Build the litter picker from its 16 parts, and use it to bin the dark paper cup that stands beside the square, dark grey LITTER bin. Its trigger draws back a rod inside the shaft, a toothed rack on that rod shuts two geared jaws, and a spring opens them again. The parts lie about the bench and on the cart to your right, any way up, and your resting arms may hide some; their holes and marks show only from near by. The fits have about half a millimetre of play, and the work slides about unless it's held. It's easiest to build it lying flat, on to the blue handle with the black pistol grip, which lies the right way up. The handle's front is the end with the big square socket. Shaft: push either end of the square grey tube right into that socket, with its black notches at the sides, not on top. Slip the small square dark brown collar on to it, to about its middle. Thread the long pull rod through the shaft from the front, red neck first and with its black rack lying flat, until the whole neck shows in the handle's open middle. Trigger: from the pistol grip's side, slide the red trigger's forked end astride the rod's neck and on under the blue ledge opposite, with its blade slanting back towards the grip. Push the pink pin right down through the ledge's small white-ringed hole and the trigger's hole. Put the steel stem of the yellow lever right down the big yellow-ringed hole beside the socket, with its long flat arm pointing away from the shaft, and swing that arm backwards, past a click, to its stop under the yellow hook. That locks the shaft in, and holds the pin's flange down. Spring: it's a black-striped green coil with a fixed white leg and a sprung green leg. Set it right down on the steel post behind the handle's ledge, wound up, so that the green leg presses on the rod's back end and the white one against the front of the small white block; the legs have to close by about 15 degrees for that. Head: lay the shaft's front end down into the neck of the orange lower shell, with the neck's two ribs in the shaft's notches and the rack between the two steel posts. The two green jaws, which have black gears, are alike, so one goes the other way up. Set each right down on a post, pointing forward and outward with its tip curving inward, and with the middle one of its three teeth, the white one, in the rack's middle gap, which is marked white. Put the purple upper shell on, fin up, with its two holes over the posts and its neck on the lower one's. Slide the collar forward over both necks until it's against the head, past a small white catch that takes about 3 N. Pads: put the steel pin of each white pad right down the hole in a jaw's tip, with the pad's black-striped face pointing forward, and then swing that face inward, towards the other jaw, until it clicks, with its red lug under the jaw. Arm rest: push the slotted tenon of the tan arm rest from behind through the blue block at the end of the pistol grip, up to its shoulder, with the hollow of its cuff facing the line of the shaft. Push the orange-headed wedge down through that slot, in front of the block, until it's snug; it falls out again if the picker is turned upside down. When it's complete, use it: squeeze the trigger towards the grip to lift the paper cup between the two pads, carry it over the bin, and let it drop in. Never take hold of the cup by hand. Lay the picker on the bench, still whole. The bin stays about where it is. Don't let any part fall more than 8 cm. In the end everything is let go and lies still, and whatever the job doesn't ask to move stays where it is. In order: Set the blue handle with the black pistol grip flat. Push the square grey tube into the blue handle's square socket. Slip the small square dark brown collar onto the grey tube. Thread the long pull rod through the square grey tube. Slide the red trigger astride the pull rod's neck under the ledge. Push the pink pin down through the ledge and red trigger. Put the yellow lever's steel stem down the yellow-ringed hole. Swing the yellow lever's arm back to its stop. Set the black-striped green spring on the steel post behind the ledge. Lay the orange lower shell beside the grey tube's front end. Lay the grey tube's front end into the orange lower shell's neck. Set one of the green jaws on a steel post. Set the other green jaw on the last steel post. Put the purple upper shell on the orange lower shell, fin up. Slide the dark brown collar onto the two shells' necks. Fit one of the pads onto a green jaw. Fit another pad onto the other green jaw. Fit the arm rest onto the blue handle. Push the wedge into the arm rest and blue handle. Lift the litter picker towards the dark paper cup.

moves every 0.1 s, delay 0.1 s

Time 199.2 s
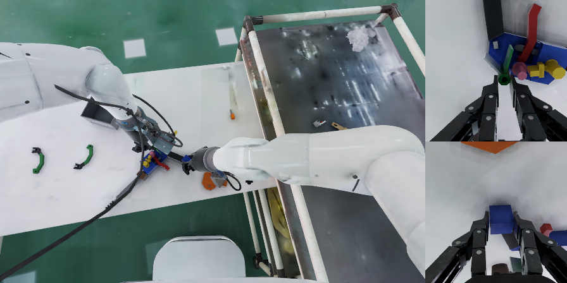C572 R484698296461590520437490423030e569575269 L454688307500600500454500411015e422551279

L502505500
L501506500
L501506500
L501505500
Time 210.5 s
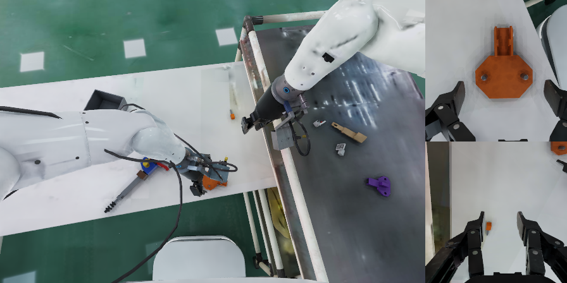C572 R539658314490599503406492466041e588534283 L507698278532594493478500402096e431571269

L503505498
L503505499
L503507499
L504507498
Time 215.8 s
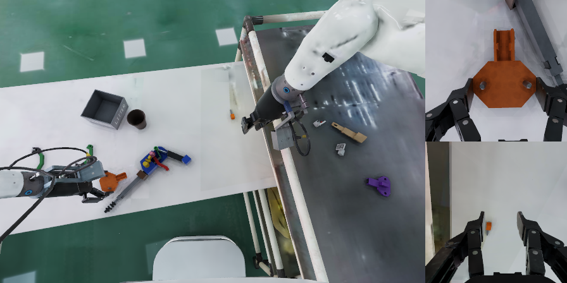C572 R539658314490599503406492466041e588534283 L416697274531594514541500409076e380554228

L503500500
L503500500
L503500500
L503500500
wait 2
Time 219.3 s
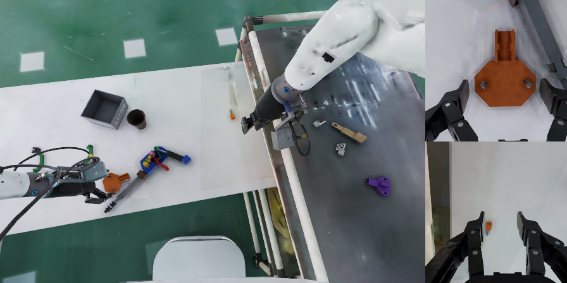C572 R539658314490599503406492466041e588534283 L417700275531594514542499409087e382557228

L491474494
L493475496501510499500
L497480496501519499500
L508488500501528497500
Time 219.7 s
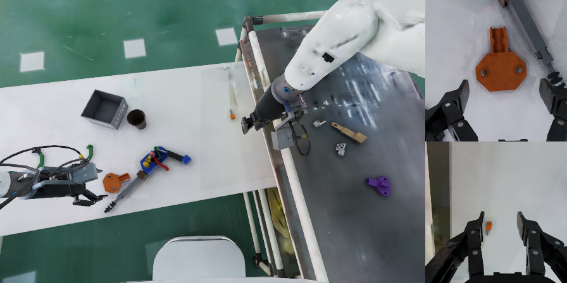C572 R539658314490599503406492466041e588534283 L414691272533594511532500405087e379551228

L513495501502538496500
L519499501503541496463
L522499502504542496463
L519500500504542497471
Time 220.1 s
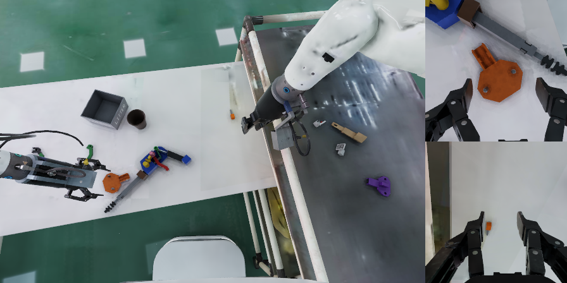C572 R539658314490599503406492466041e588534283 L418689273538592496478504403070e385556240

L519500500504542498489
L518500500505543499500
L517500500505543499500
L516500499506543500500
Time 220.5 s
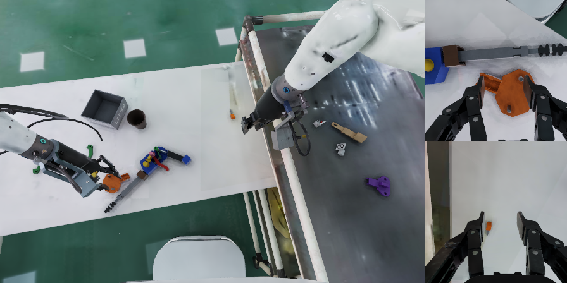C572 R539658314490599503406492466041e588534283 L424689273533592480426512434050e395559255

L517500500506542500500
L515501501507543501500
L515501502507542502500
L516501502507543503500
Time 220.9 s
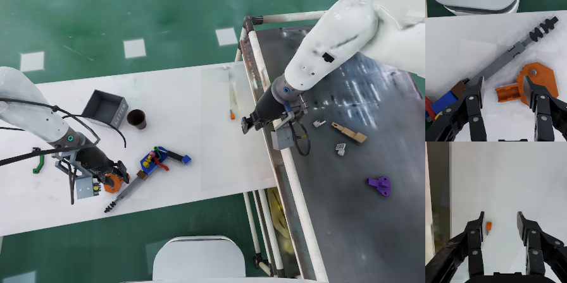C572 R539658314490599503406492466041e588534283 L430688273517595473402514488050e401558262

L516501504508543504500
L516500504508542504500
L515500503507541505500
L511500502505530505500e519508508
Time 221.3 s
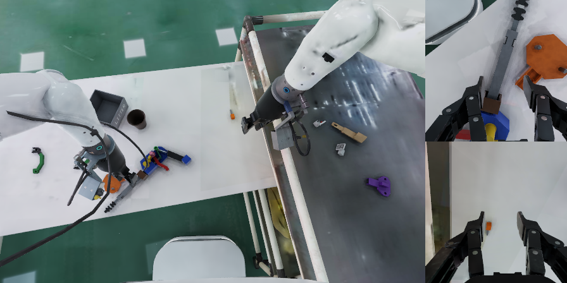C572 R539658314490599503406492466041e588534283 L435689273499597477409508540050e406557267

L510500502504520503500e514508504
L504501501502509502500
L503501500501503500500
hold
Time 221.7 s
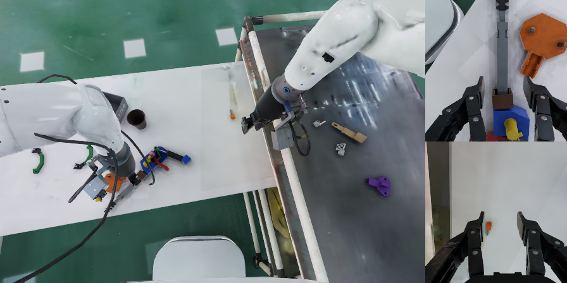C572 R539658314490599503406492466041e588534283 L438688274488598485425501566050e412560270

hold
hold
hold
L501505499501500500493
L501508499501500500493
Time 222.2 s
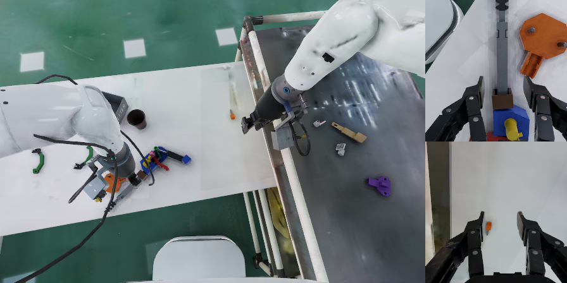C572 R539658314490599503406492466041e588534283 L438689274488598485425500566049e412560269

L499513498501500500490
L499515499502500500493
L499512498501501500495
L500509498
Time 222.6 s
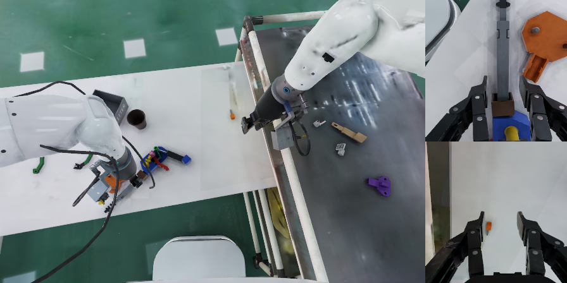C572 R539658314490599503406492466041e588534283 L437693274488598487425499566039e412562267

L500508500
L500509499
L500508499
L500505499
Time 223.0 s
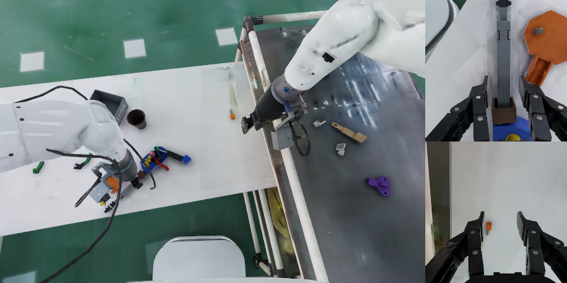C572 R539658314490599503406492466041e588534283 L437697273488598487425499566038e413564267

L500505499
L500506500
L500505499
L500503500500500500462
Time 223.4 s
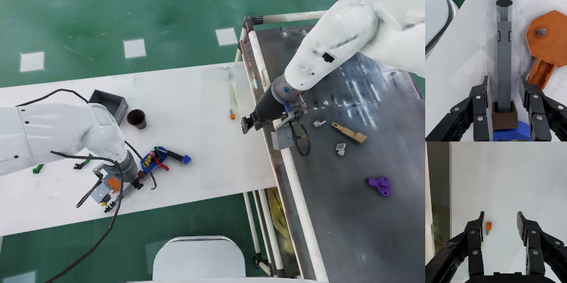C572 R539658314490599503406492466041e588534283 L437699273488598487425499566038e413565266

L500501500500500500462
L501500500500500500473
L501500500500500500485
L501500500500500500485
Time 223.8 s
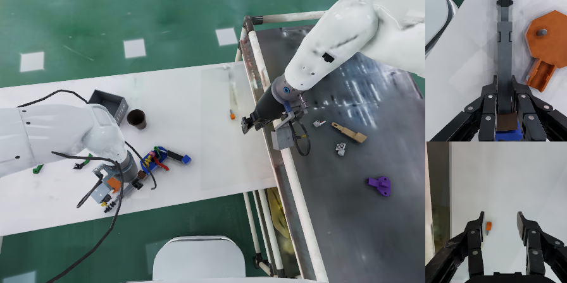C572 R539658314490599503406492466041e588534283 L437699273488598487425499566016e413565266

L501500500500500500485
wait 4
L501493502500503499490
L501486505499506499490
L500476513499512499490
L500471519499516498490
L503483522500519498490
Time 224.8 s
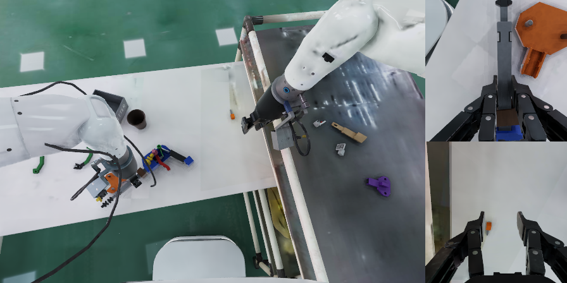C572 R539658314490599503406492466041e588534283 L438693276488599488434501575016e413562268

L501497522502520498490
L502510516503516498490
L502516514504511498490
L500514506502505499490
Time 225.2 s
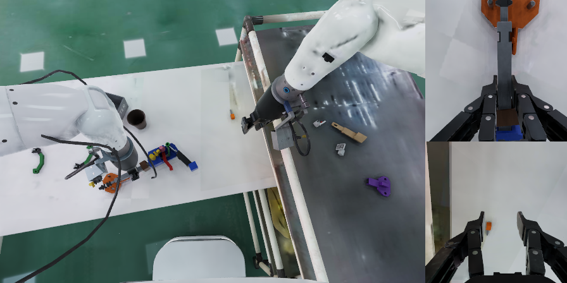C572 R539658314490599503406492466041e588534283 L439693284489599493455501589016e413559271

L500509501
L501503502
hold
hold
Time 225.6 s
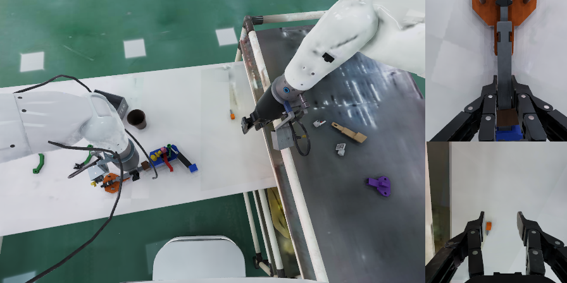C572 R539658314490599503406492466041e588534283 L439696284489599495457500590016e414561270

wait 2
L501500502500501501490
L502501502500501502490
L502501501
hold
